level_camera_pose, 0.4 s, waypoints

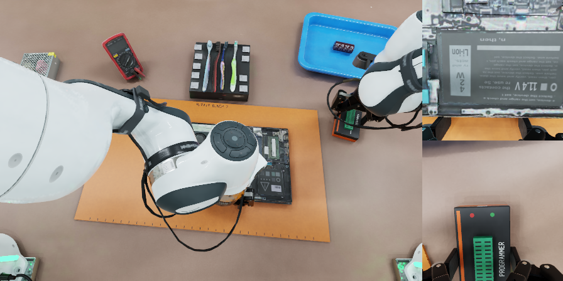R 404 691 402, 0 100 -1, 94 0 -34, 70. L 26 705 156, -1 100 -4, 100 1 -8, 87. Camera 709, 0 90 43, 100 0 0
R601673350500600499594500466070 L506676289499600496600501492087

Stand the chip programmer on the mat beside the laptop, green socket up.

R601670351500600500594500466026 L506672287499600495600501493088
